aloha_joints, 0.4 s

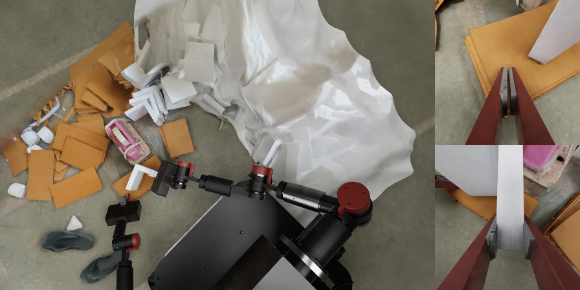R joints 143 -111 -118 -25 6 49 8, 528 4 128, 46 21 -86, 41 -91 0, 20. L joints -110 -92 131 -45 -14 24 2, 563 184 37, 51 -35 -78, -57 -82 0, 2. Camera 295 -152 1433, 10 -10 -99, -71 -70 0
[-1.922, -1.611, 2.284, -0.780, -0.248, 0.413, 0.042, 0.03, 2.488, -1.932, -2.052, -0.434, 0.107, 0.864, 0.144, 0.29]

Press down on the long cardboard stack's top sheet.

[-1.920, -1.611, 2.283, -0.780, -0.249, 0.410, 0.042, 0.01, 2.490, -1.934, -2.051, -0.406, 0.111, 0.838, 0.141, 0.12]
